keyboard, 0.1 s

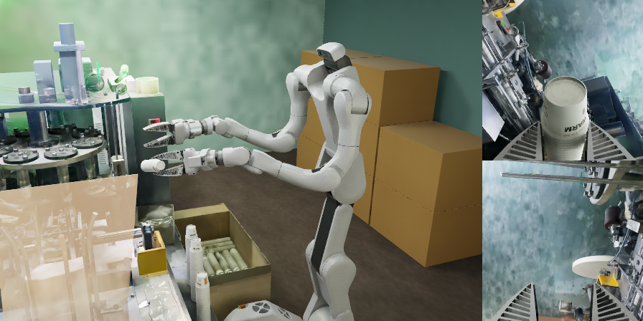R -390 566 1833, -85 1 -53, -6 99 12, 63. L -329 632 1676, -99 14 6, -12 -95 29, 50. Base. Camera 1132, 0 34 94, 100 0 0

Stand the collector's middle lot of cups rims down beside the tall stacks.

R> a1 r1 w5 i1 e1 j1 L> d2 f4 w1 k1 l1 x3
